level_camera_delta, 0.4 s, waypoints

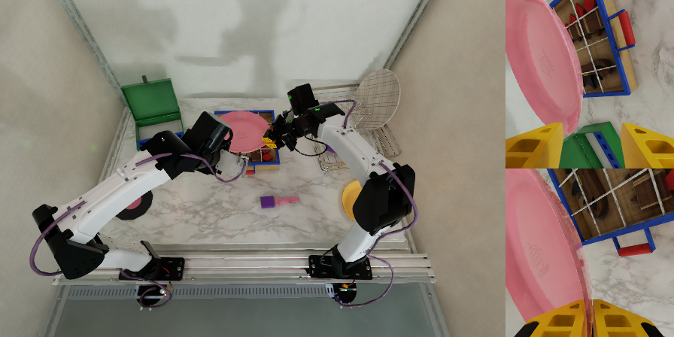R 58 633 477, -64 75 20, 66 66 -37, 3. L -77 586 390, 26 79 55, -30 61 -73, 38. Camera 854, 2 86 51, 100 -2 0

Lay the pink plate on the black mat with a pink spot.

R499493498503499501497 L498498511502499501501
